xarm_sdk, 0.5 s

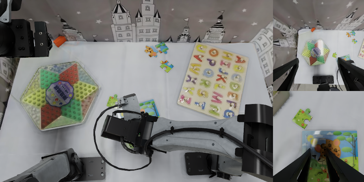R 150 41 19, 44 13 -89, 27 -96 -1, 39. L 271 271 314, 47 0 -88, 0 -100 0, 98. Camera 10 38 684, 35 -3 -94, -4 -100 1
right.set_servo_cartesian([149.8, 41.0, 19.2, -179.7, -27.3, 15.6])
right.set_gripper_position(335)
left.set_servo_cartesian([271.1, 270.9, 313.6, 179.8, -28.1, 0.2])
left.set_gripper_position(850)

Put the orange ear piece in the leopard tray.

right.set_servo_cartesian([156.7, 54.9, 30.9, -176.9, -31.5, 13.7])
right.set_gripper_position(299)
left.set_servo_cartesian([271.1, 271.0, 313.7, 179.7, -28.1, 0.3])
